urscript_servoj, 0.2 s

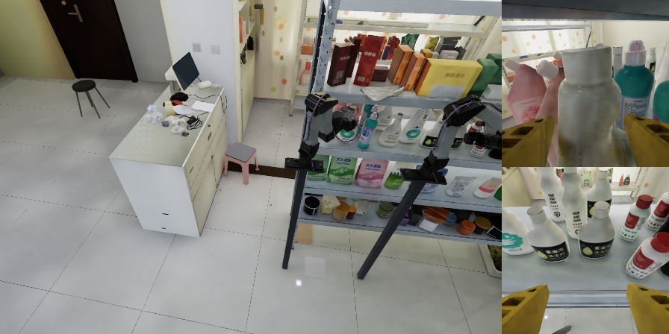R joints -91 80 56 -69 -60 -93, 136 -531 181, 86 0 -51, 0 -100 0, 73. L joints -46 87 10 79 -10 5, 266 71 172, 80 -60 4, -59 -80 -8, 67. Camera -1119 448 1031, 72 10 -69, 14 -99 0
servoj([-1.5944, 1.4042, 0.9814, -1.1961, -1.0389, -1.6274]) # right
rq_move(57) # right
servoj([-0.8065, 1.5183, 0.1721, 1.3863, -0.1718, 0.0848]) # left
rq_move(74) # left

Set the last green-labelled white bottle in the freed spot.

rq_move(55) # right
servoj([-0.8073, 1.5195, 0.1735, 1.3828, -0.1691, 0.0908]) # left
rq_move(176) # left
